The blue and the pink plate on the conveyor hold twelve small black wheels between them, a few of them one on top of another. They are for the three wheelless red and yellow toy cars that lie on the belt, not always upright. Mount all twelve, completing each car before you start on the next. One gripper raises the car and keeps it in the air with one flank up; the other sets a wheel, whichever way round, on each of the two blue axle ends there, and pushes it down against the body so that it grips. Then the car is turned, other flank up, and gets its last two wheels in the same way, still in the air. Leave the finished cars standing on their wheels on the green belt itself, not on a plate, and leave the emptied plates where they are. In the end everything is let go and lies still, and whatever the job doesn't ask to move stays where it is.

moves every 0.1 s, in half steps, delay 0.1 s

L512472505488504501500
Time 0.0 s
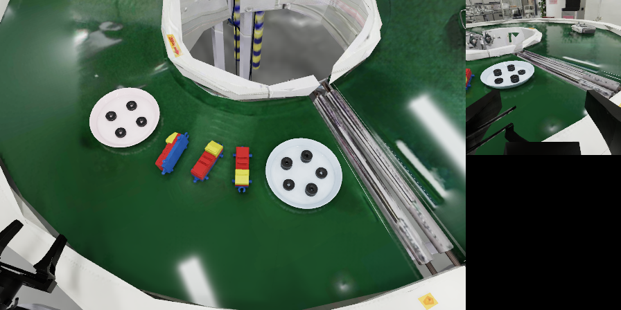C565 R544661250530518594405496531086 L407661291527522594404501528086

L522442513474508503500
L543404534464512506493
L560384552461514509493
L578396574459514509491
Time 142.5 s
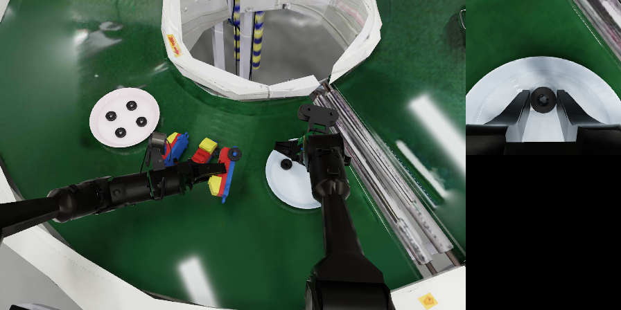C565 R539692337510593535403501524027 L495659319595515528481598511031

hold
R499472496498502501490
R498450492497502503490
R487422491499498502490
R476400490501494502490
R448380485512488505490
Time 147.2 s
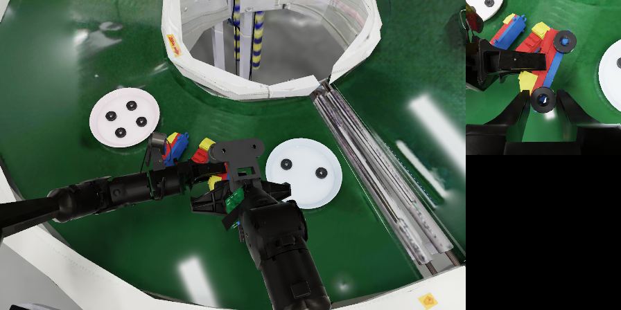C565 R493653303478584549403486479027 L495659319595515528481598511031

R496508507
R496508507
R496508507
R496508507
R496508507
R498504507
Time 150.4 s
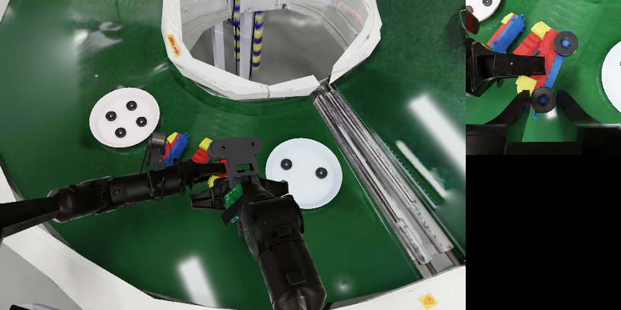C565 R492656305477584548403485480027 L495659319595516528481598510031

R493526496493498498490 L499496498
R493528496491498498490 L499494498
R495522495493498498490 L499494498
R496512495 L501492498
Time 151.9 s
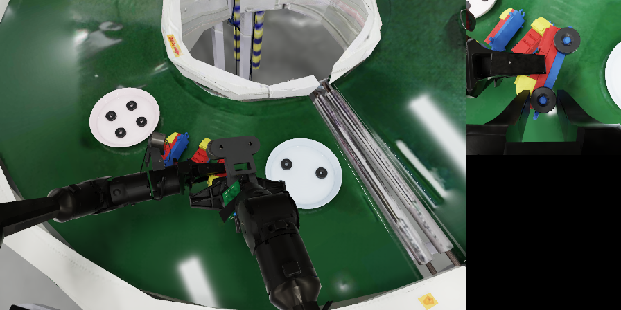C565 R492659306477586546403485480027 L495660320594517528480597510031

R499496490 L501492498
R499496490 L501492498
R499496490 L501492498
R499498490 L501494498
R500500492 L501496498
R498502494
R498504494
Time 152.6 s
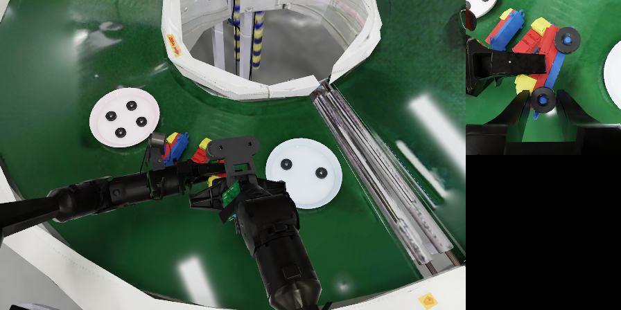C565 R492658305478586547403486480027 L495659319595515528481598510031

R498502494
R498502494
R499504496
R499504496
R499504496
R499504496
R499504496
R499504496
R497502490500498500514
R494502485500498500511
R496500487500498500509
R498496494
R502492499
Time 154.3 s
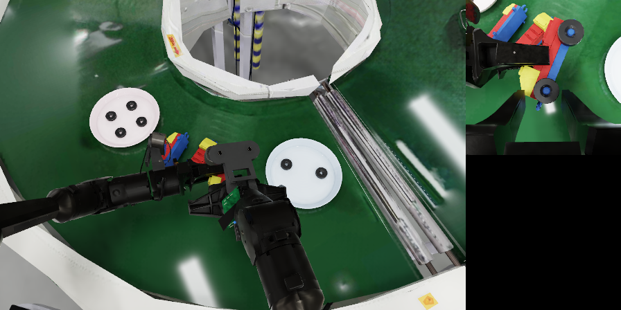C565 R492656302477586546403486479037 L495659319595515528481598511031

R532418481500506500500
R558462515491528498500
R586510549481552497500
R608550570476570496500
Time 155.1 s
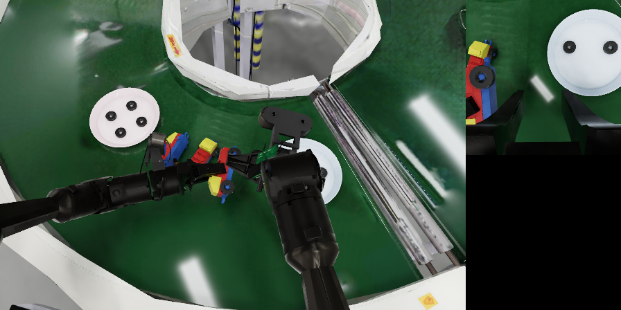C565 R513656314501593537404490528037 L495659319595515528481598511031

R637568551492578488500
R640564542496578485500
R644562535499580482500
R632558526503570481500
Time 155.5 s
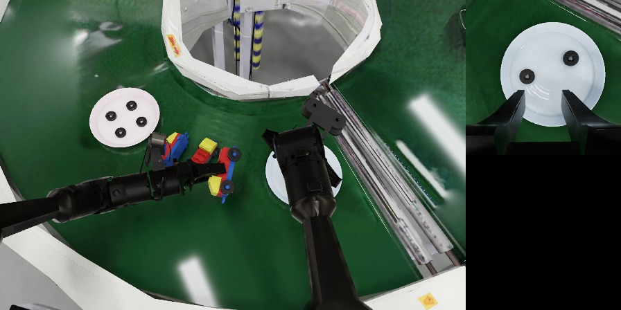C565 R532669324521594528424497565037 L495659319595515528481598511031

R617556519505560482500
R580548513506536486500
R549540511507516488500
R526514503504504491500
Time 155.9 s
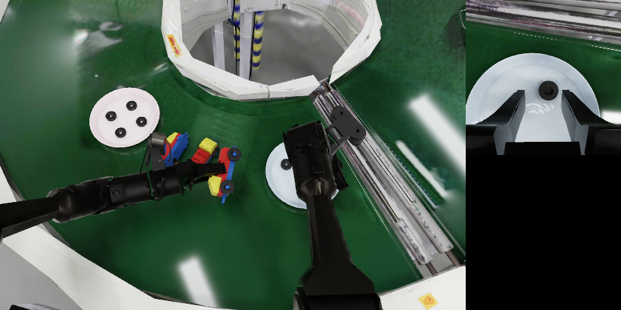C565 R545682329533592522446499584037 L495659319595515528481598511031

R516496491500502492500
R517486487497502490500
R518484489497502490500
R518484489497502490500
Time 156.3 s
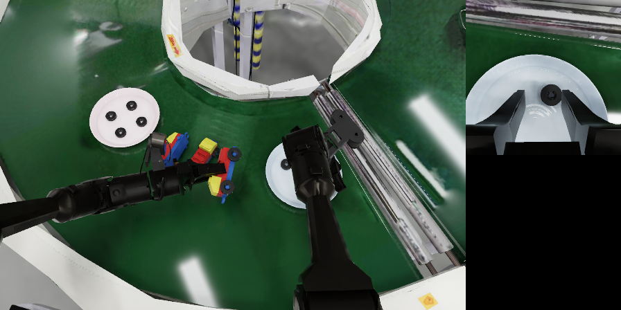C565 R545684330533591523447498585037 L495659319595515528481598511031

R518484489497502490500
R518482489497502490500
R518482489497500490500
R518482489497500490500
R518484489497500490500
R518484489497500490500
R518482489497500490500
R520482488497500490500
R520482488497500490500
R518484489497500490500
R518482489497500490500
R518484489497500490500
R518482489497500490500
R518482489497500490500
R518482489497500490500
R518482489497500490500
R518482489497500490500
R516484489498500492500
R512488492498500494500
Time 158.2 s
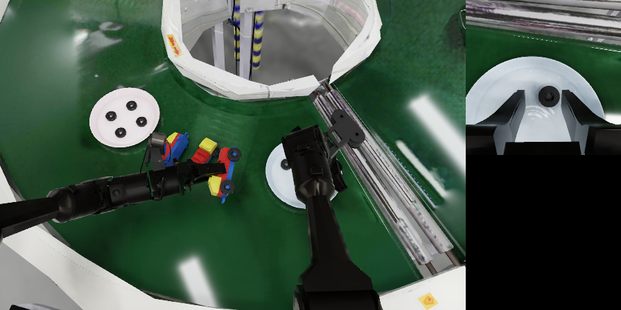C565 R546684330535591523447499585037 L495659319595515528481598510031

R507492496
R505496496
R505496496
R505496496
R505496496
R503496497
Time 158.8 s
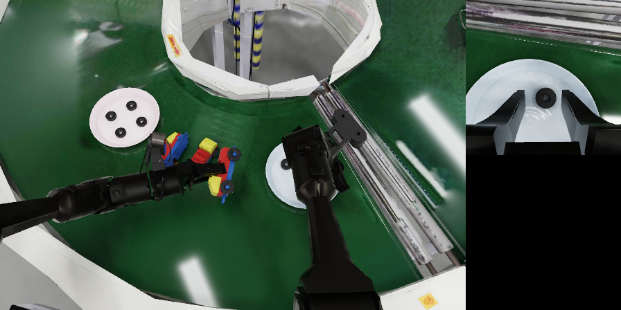C565 R547683329536590522447500585037 L495659319595515528481598510031

R503498497
hold
hold
hold
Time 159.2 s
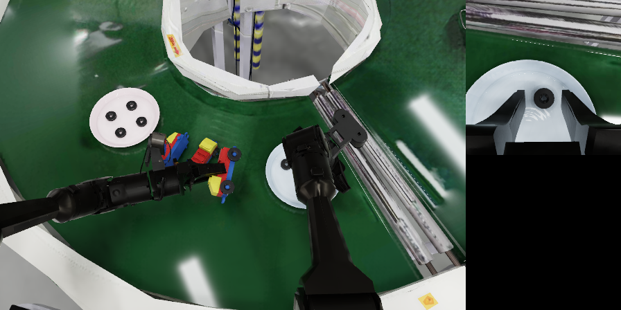C565 R547683329537590522447501585037 L495659319595515528481598510031

hold
R501508502 L500500500529502508490
R501520502 L501500498556504516490
R501528502 L501500496592508526490
R499532504 L501498496615510533490
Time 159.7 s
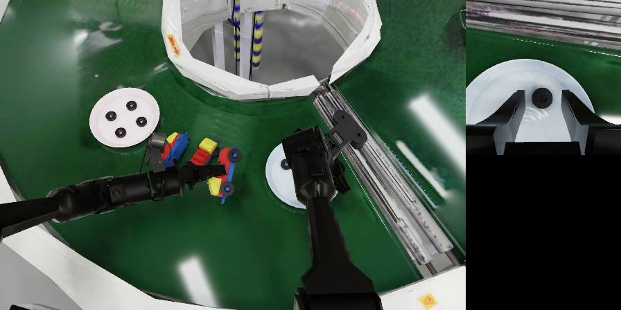C565 R548684328537590522447502585037 L495659319595516529476593528031

R498536507 L503498495626512536490
R498538507 L503496495630514537490
R497542505 L502492493632514536490
R497544505501502502500 L504490493632516536490
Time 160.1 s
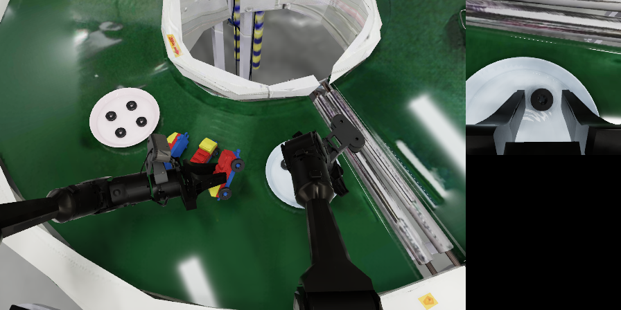C565 R548688328537590522447501585037 L495660318594515531466540585031

R497534505 L504490493633516538490
R497522505 L503492495633516538490
R497516503 L503492495633516538490
R497512503 L503492497633516538490
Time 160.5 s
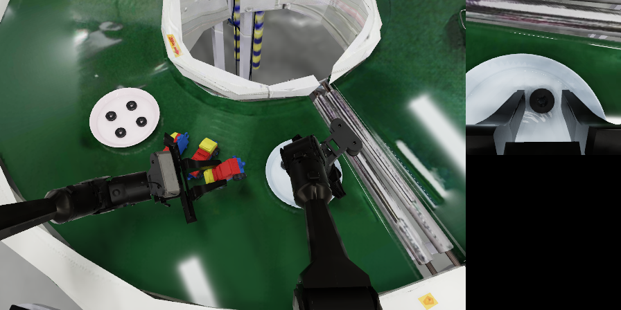C565 R548690328537590522448501585037 L495660317594513531474474593031

R497512503 L503492497631518538490
R497512503 L502490499629518537490
R497512503 L502490499629516537490
R497512503 L502488499627516538490
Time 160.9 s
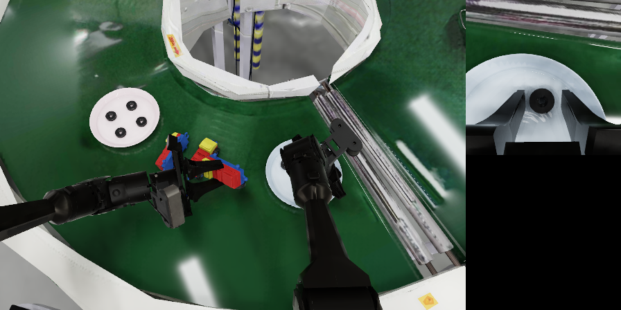C565 R548691328537590522448500585037 L495661316595513529496414551031

R497512503 L502490499606514531490
R499508502 L500490500584510525490
R498504501 L502492499549506513490
L501492498522502506490
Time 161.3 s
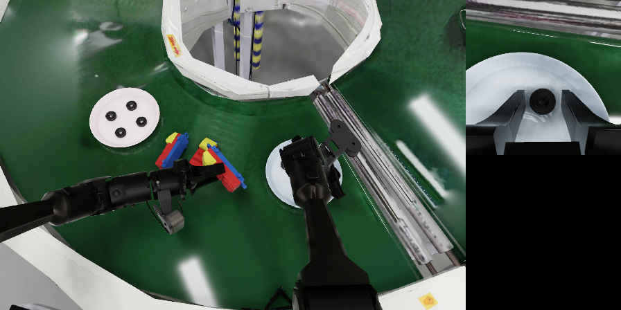C565 R548692329537590522448500585037 L495662317595514527516401495031

L501492498
L501492498
L501492498
L501494498
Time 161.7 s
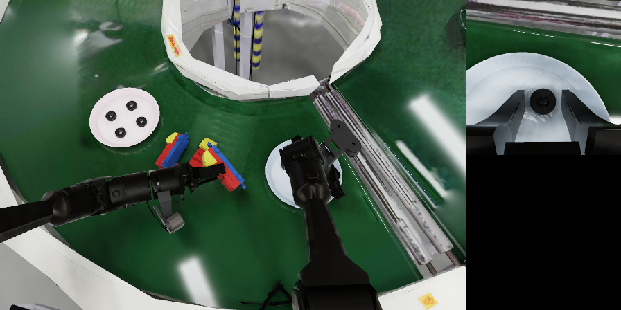C565 R548692329537590522448500585037 L495662317595515527518402488031

L501494498
L501496498
L502496499
hold
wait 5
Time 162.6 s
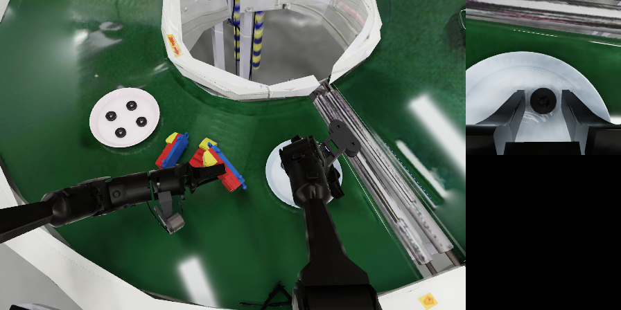C565 R547692329537590522448500585037 L496661316595514527518402488031

hold
hold
hold
hold
R500500500500500500463
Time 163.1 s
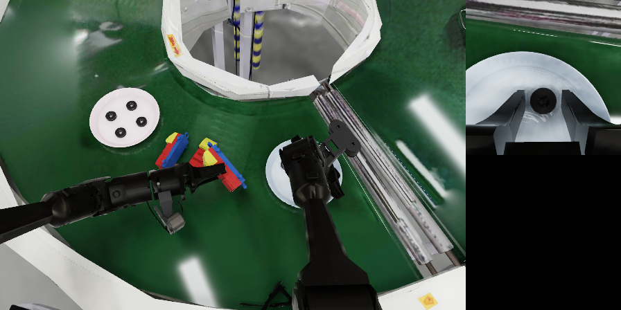C565 R547692329537590522448500585037 L496661316595514527518402489031

R500500500500500500463
R500500500500500500474
R500498500500500500474
R500498500500500500474
hold
R499472496498502501490
R500448492
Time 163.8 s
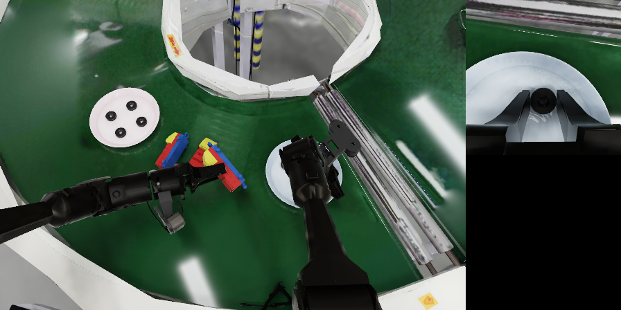C565 R547692329537590522448500585027 L496661316595514527518402489031

R463422500501492504490
R424404509506482507490
R389394512510472508490
R367394514513466509490
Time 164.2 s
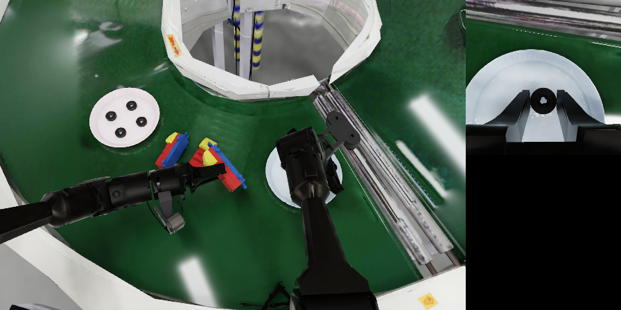C565 R541682329534591524445499583027 L496661316595514527518402489031

R364398504515464510490
R365400498515464510490
R367400491516464512490
R370398486516462512490
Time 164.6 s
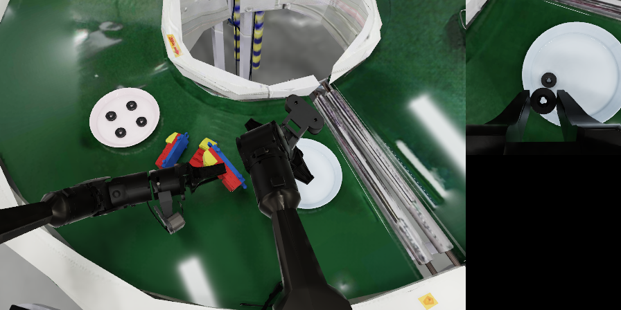C565 R519667329524590536429491570027 L496661316595514527518402489031

R369396478516462512490
R370396472516460512490
R381410475518464512490
R393424480518466514490
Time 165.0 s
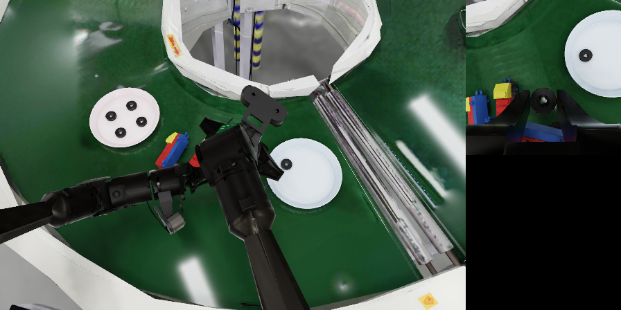C565 R498653325511588546417482554027 L496661316595514527518402489031

R427464499515478510490
R458498520512488507490
R484506519509496504490
R497500513505498503490
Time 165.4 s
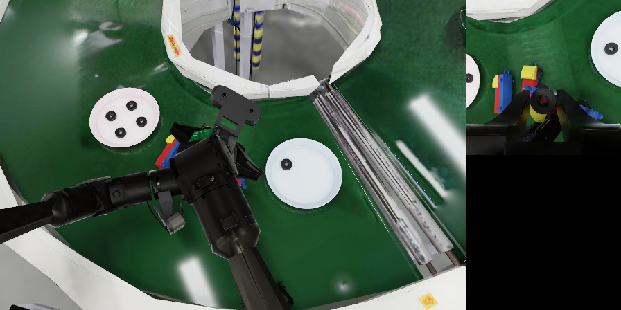C565 R488648323503586550413477544027 L496661316595514527518402489031

R499496511
R497492511505498505490
R497492511505500505490
R495492512505500505490
R495490512505500505490
R495490512505498505490
R495490512505498505490
R495490512505498505490
R495490512505498505490
R495490512505500505490
R497490511505500505490
R497492511505500505490
R497492511505498503490
R495496512
R495502512503498503490
R495508514501500502490
R495514514
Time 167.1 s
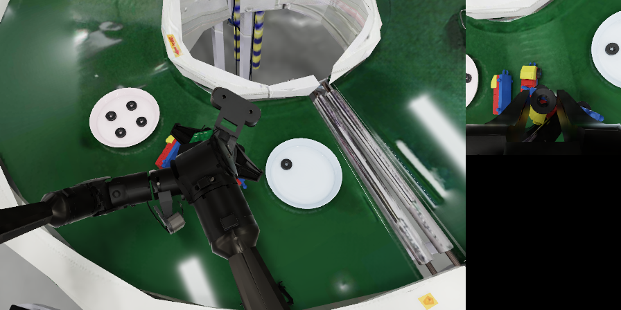C565 R488649323503586550413478543027 L496661316595514527518402489031

R495510512
R495504512
R496500509
R496498509
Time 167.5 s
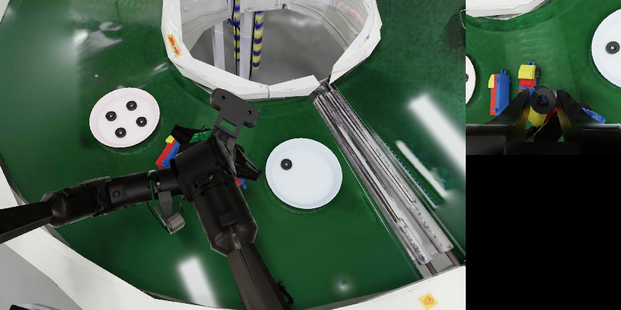C565 R488651323503587549413479544027 L496661316595514527518402489031

R496498509
R496498509
R496498509
R496498509
R496498509
R498500507
R499498504
R499496504
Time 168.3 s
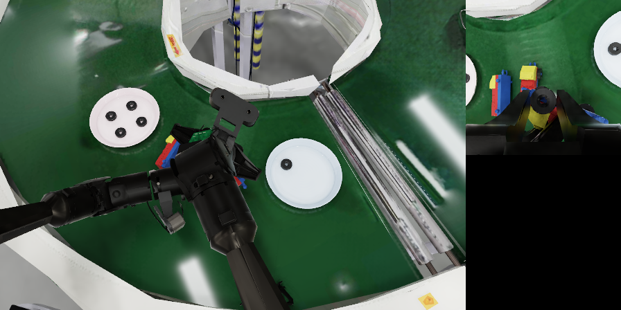C565 R488651324503586550412478543027 L496661316595514527518402489031

R499496504
R499496504
R499496502
R501496502
R501496502
R501496502
R501496502
R501496502
R499498502
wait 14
R501504502
R501508502498500501490
R499510502
R498512501498500499490
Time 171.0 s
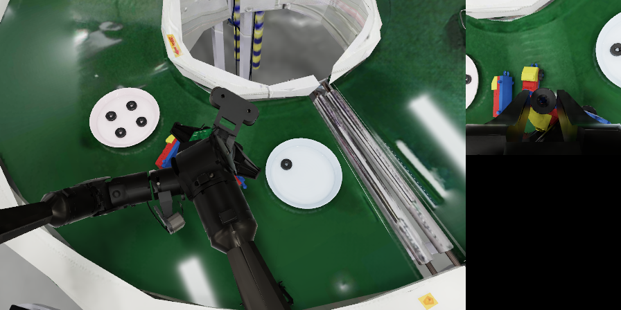C565 R487652325502586550413477543027 L496661316595514527518402489031

R498514501497498497490
R496516501
R496520501495498497490
R496524501495498497490
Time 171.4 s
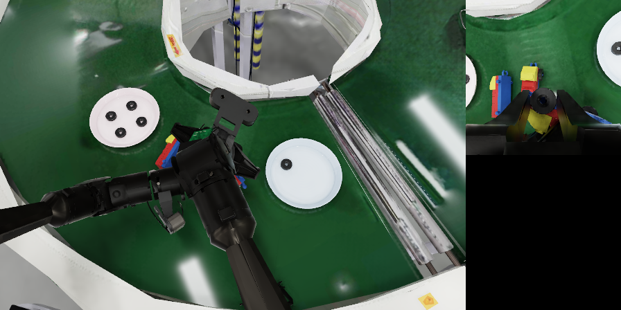C565 R487653325502587550413478543027 L495661317595515527518402489031

R496528499493498496490
R496530499493500496490 L501494496
R495528497493500496490 L501494496
R497526497495498495490 L503492495
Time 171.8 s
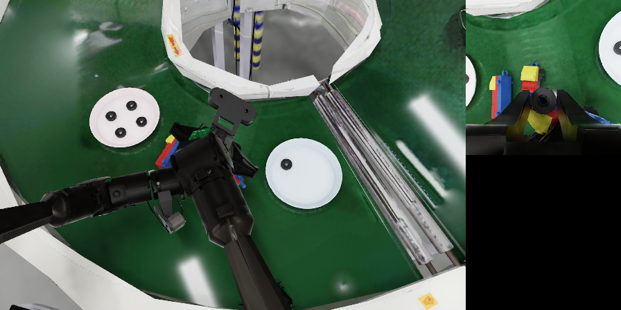C565 R487654326502587549413478543027 L495662317595516528519402490031

R499522496495498495490 L505488495503504497490
R501522496495498497490 L505488495505504496490
R499522496495498497490 L505488495505504496490
R501516496 L505488495505504496490
R502512493 L504488493505504496490
R502508493497500497490 L505488495505504496490
R504504493 L505488495505504496490
R504504493 L505488495503504497490
R504506493 L505488495503504497490
R502506493 L505488495503504497490
R502506493 L505488495503504497490
R502506493 L505488495503504497490
R502506493 L505488495503504497490
R503506495 L505490495
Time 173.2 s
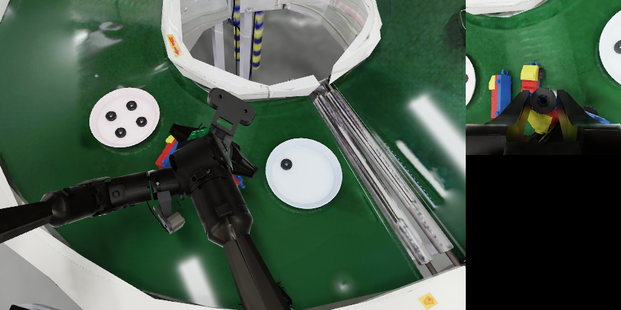C565 R486654326503587549413478544027 L495663317595516528519402491031

R503506495 L505490496
R503504495 L505490496
R503504497 L503490497
R501506498 L503490497
R501506498 L504490499
R501506498 L504490499
R501506498 L504490499
R503506497 L504490499
R503504497 L504490499
R501504498 L503490497
R501506498 L504490499
